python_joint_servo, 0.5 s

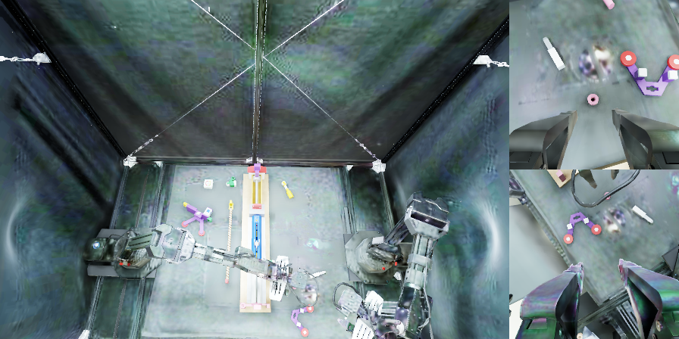R joints 67 -18 19 -26 89 102, -210 -275 274, 16 37 -91, 84 -54 -8, 34. L joints -9 36 -15 -6 34 7, -110 -139 59, -15 -54 -83, -97 23 3, 39. Camera -208 17 1216, 45 -1 -89, 2 -100 2
right.servo_j([1.163, -0.321, 0.323, -0.461, 1.550, 1.782])
right.gripper.move(0.034)
left.servo_j([-0.157, 0.634, -0.264, -0.101, 0.590, 0.116])
left.gripper.move(0.039)

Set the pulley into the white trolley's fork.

right.servo_j([1.222, -0.364, 0.386, -0.410, 1.559, 1.746])
right.gripper.move(0.033)
left.servo_j([-0.158, 0.644, -0.268, -0.091, 0.584, 0.111])
left.gripper.move(0.038)
